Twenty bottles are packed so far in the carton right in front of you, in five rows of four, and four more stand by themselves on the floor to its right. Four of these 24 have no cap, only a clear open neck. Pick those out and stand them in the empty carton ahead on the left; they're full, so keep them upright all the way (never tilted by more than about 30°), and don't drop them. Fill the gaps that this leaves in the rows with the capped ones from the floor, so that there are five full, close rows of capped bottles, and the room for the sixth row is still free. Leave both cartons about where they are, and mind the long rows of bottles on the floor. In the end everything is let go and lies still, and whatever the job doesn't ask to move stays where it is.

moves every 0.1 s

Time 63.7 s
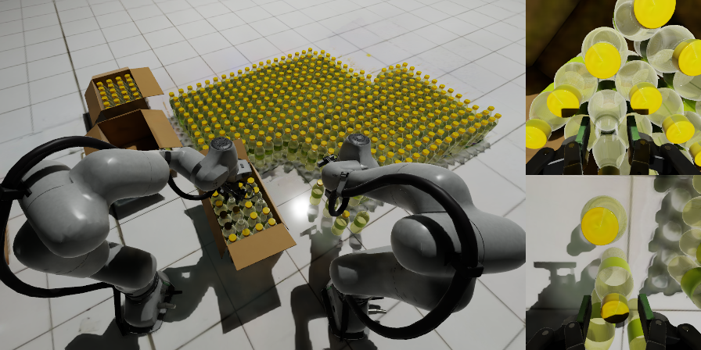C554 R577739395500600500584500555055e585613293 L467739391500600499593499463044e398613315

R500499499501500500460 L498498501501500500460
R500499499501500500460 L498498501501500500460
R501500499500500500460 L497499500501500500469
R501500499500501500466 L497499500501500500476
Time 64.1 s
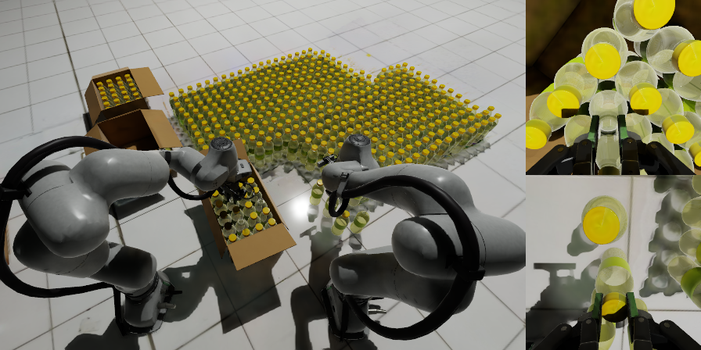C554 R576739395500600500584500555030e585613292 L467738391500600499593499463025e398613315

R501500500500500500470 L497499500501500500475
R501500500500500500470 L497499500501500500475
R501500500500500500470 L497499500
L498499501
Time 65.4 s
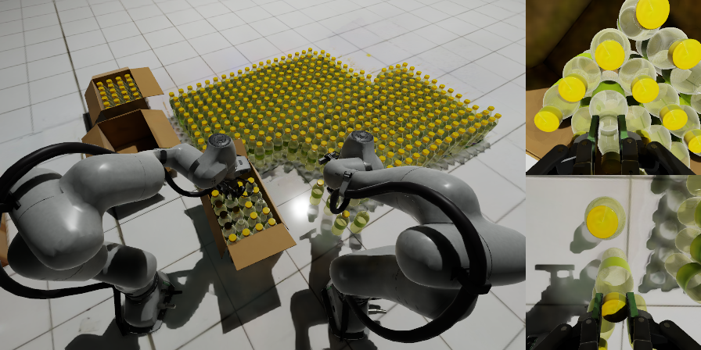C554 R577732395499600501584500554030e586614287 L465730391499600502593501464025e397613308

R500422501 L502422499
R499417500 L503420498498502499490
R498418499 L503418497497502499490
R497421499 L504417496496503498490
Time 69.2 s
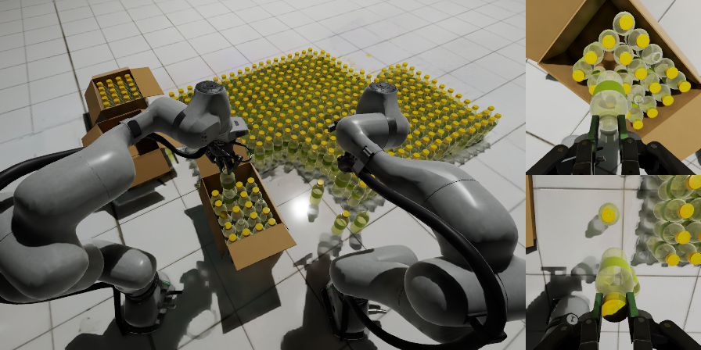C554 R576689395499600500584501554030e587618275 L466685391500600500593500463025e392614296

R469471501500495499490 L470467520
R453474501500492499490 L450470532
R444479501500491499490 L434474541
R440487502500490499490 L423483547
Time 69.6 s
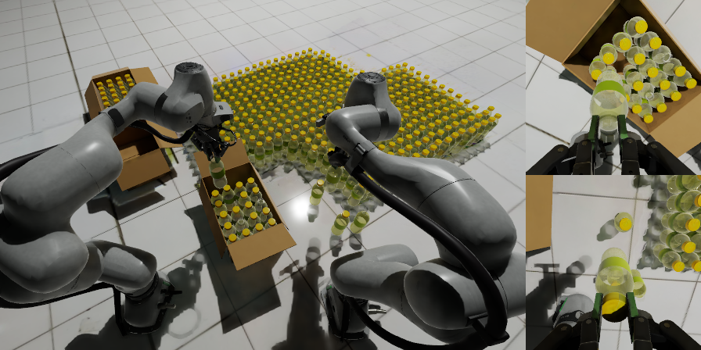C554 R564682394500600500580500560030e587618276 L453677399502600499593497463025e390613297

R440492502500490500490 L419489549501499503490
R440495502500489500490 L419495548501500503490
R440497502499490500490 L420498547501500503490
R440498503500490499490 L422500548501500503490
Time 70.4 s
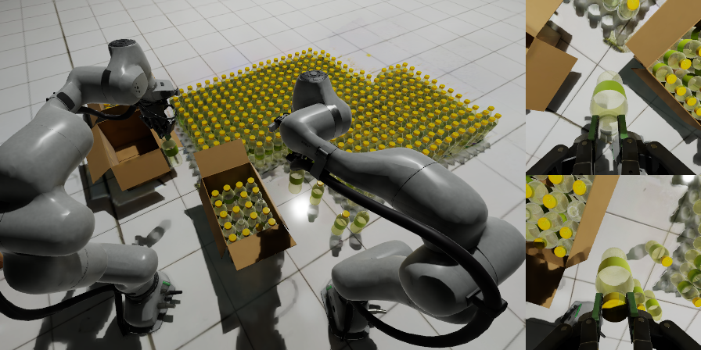C554 R528680391501600499565500576030e584614286 L405675425502600499593497464025e387612307

R438500508501489501490 L424500555501501503490
R437500509501489501490 L424500556501501503490
R436501509502490501490 L424500557501501503490
R436501510502490501490 L424500557501501503490
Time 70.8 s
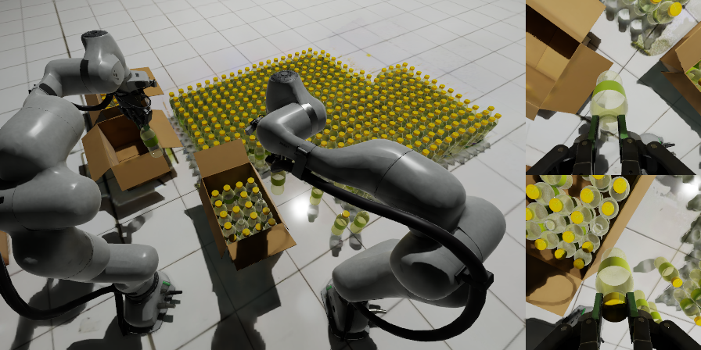C554 R510680390501600498557501583030e580613294 L382675438502600499593498464025e385612319

R435501510502490501490 L423500558
R435501510502490501490 L423500557
R434502510502490501490 L422500557
R434503511502490501490 L423501556
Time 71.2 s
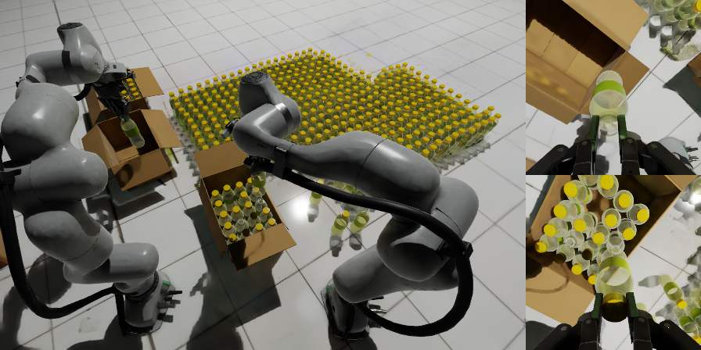C554 R492680389501600498548501588030e574612303 L358675452501600501593499464025e382615334

R435504512502490501490 L424501555
R439506513503491501490 L429504553
R443508514503492500490 L434507551
R452510514504495499490 L443512546
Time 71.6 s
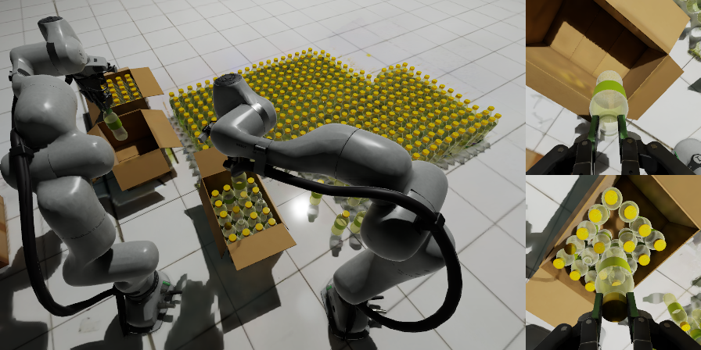C554 R475682388500600496540504592030e567613312 L337677464499600500593501464025e376623351

R459512514504496499490 L450516541
R471513513504498499490 L461520533
R480512513505499500490 L470522526
R489508512505500500490 L480519517
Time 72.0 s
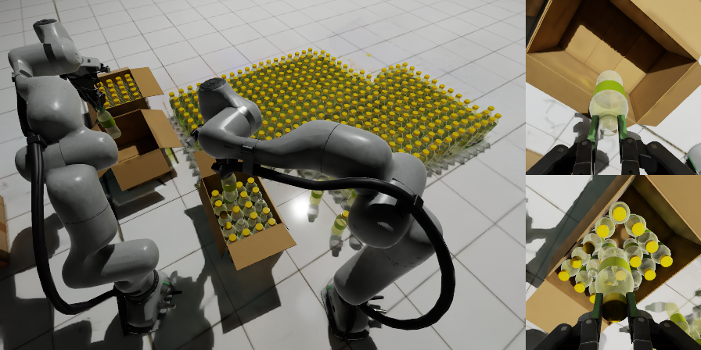C554 R467686388500600495538505592030e562615319 L325683472499600499593501463025e371631363

R495504511506500500490 L488516510
R497501509506499499490 L493509505
R498499508506499499490 L495503502
R498499508505499499490 L495500501
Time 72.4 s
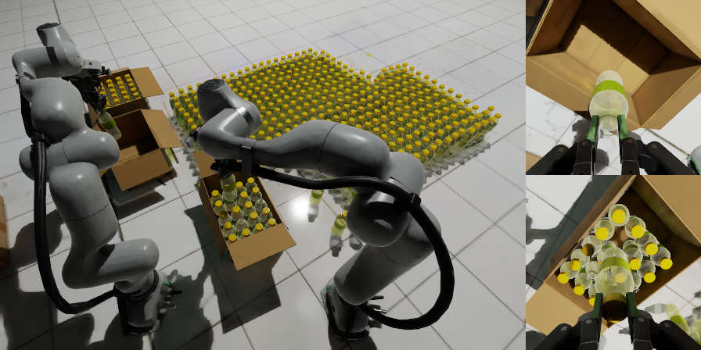C554 R466686389500600495538504592030e562615319 L324686474499600498593500463025e370634366

R498500508505499500490 L495500501
R499500508505499499490 L495500501
R499501508505499499490 L495501501
R499501508505499499490 L496501501
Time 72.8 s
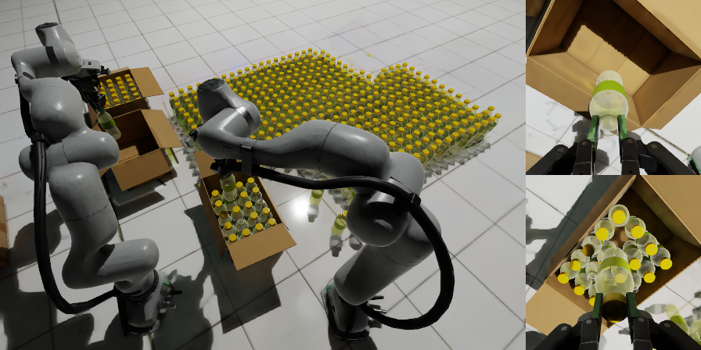C554 R466686389500600496538504592030e562615319 L323686474499600499593500463025e370634365

R499501508505499499490 L497501501
R499501508505499499490 L497501501
R499501508505499499490 L497501501
R498501506504500500490 L497501501
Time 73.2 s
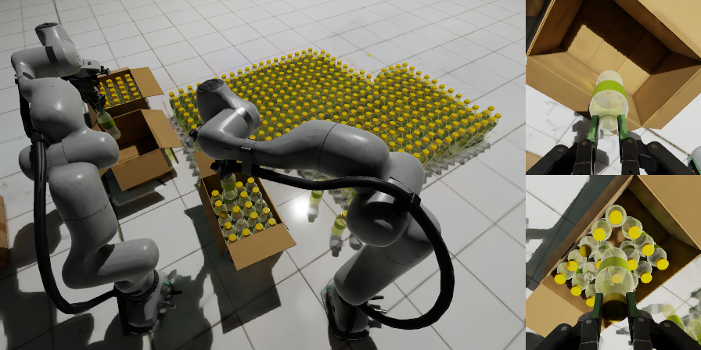C554 R466686390500600498537502593030e562615319 L323686474499600499593500463025e369634365

R498501504503500500490 L497501501
R499501502 L498501501
L499501502
L501501502
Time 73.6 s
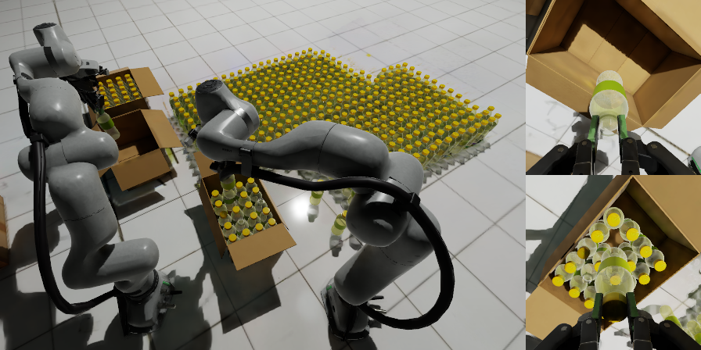C554 R465686391500600499537500593030e562615319 L322686473500600499593500463025e369634365

L502501503
L502501503
L502501503
L501501503
L501501503
L501501502
L500500502
L500500502
R502508500 L500508503
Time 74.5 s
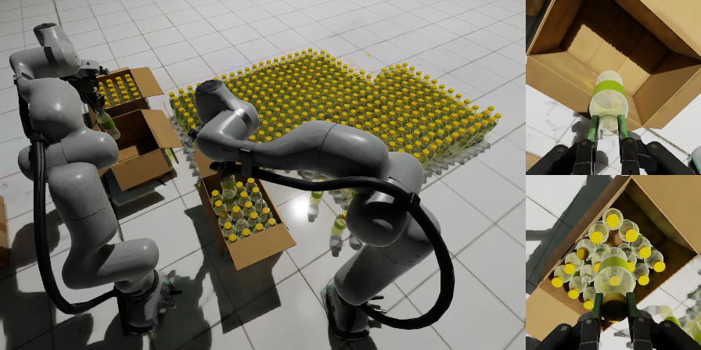C554 R465686391500600500537500593030e561615320 L322686473500600499593500463025e369634365

R502514500 L500516504
R502522500 L500531506
R502526500 L501543506
R502522500 L502540503
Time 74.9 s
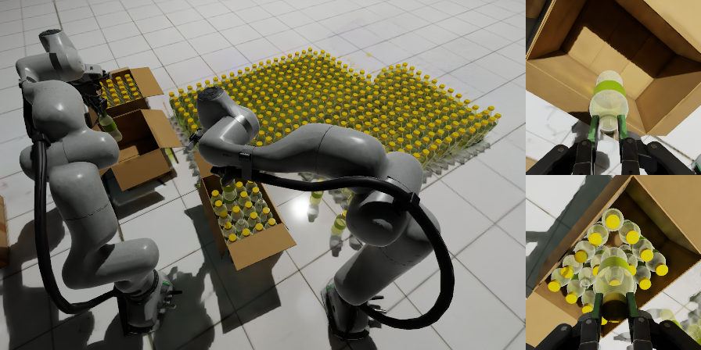C554 R465692391500600500537500593030e561615320 L322694476500600499593500463025e369635366

R502523500 L503543501
R502523500 L503543499
R502519499 L503537498
R502521499 L504540497
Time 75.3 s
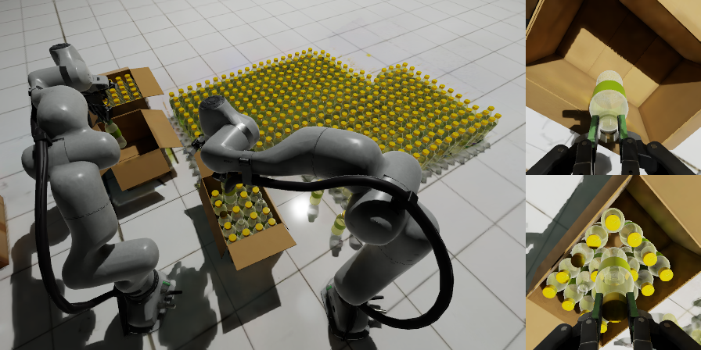C554 R465699391500600500537500593030e561615320 L321706477500600499593500463025e369636367

R502523499 L504543496
R501520500 L505537496
R501523500 L505541495
R501525500 L505543495
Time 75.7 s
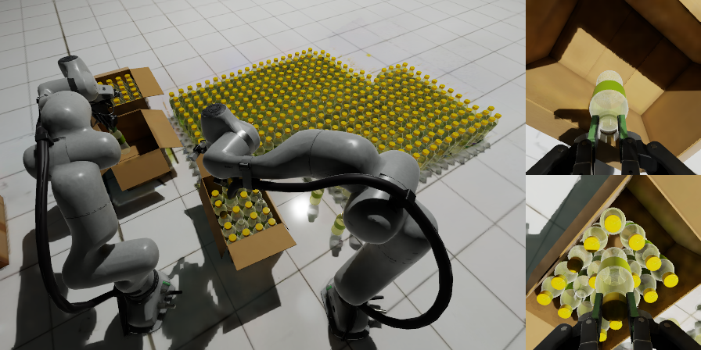C554 R465706391500600500537500593030e560616321 L321718477500600499593500463025e369637368

R501522500 L505537495
R501529499 L505540495
R501536500 L505541495
R501529500 L505531496
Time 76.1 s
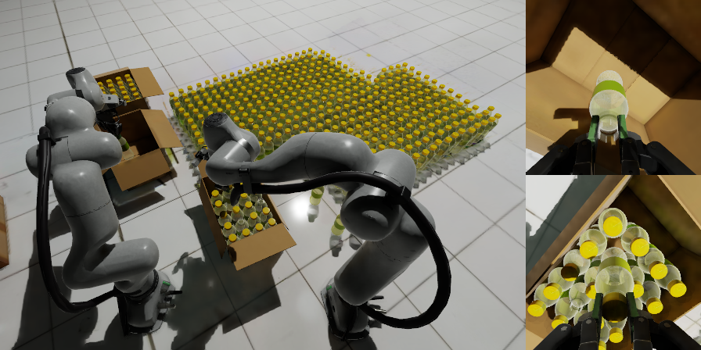C554 R465714391500600500537500593030e559616323 L321729477500600499593500464025e368638370

R501534499 L505526495
R501535500 L504520496
R501529500 L504514496
R501528500 L504512496
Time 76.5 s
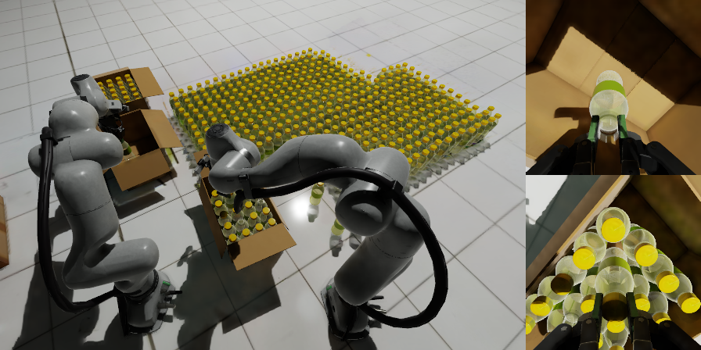C554 R465725391500600500537500593030e557617326 L321736477500600499593500464025e368640371

R501525500 L505511496
R501522500 L505510496
R501517500 L505508496
R502514500 L504506496
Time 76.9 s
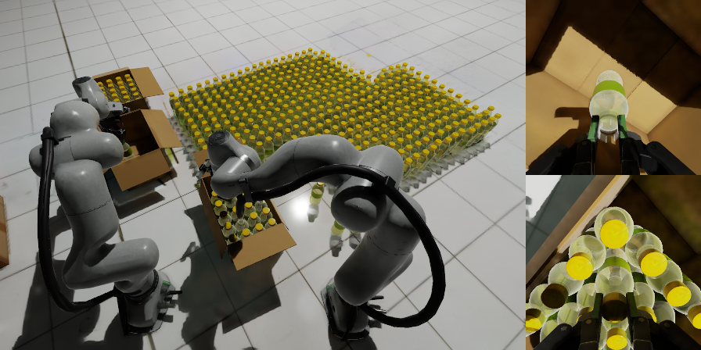C554 R465731391500600500537500593030e556618328 L321738477500600499593500464025e368640371

R502511500 L504504496
R502510501 L504502496
R502508501 L504502496
R502508501 L504501496
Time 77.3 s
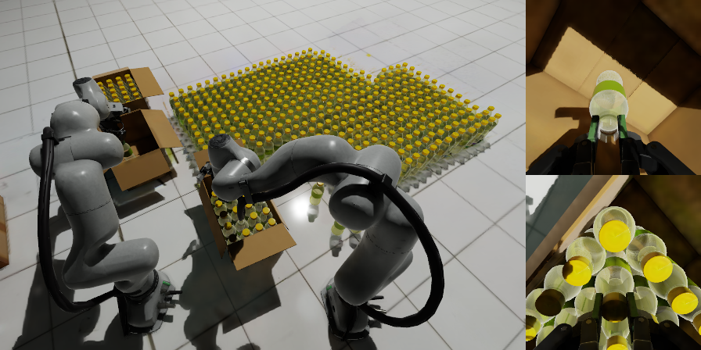C554 R465735391500600500537500593030e555619329 L321739477499600499593500463025e368640371

R501508501 L504501496
R501509501 L504499496
R502506501 L503498496
R502504501 L503497496
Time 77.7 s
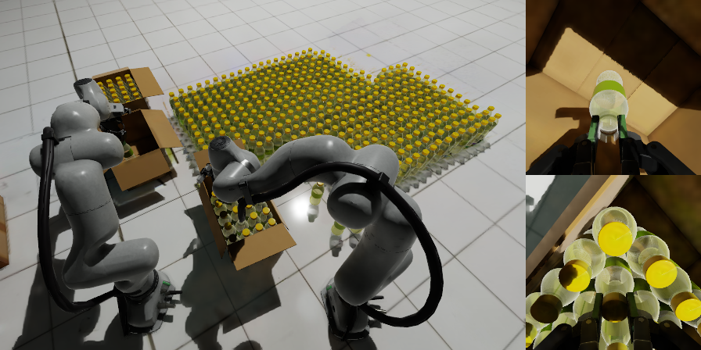C554 R465737391500600500537500593030e555620330 L322739477500600499593500463025e368640371

R502501501 L503497496
R502499501 L503497496
R502499501 L503497496
R502499501 L503497496
R502499500 L503497496
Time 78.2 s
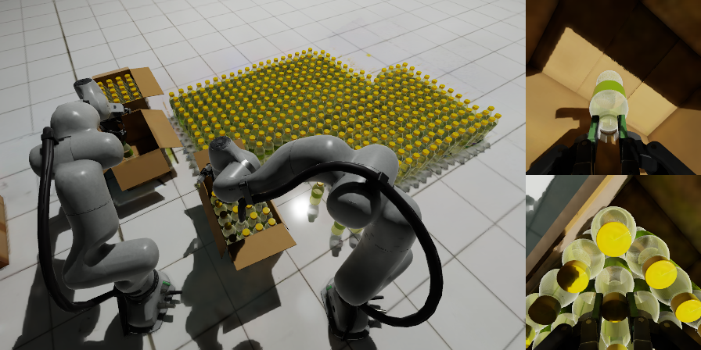C554 R465737391500600500537500593030e554620331 L322739477500600499593500463025e368640371

L502497496
L501498497
L500498498
hold
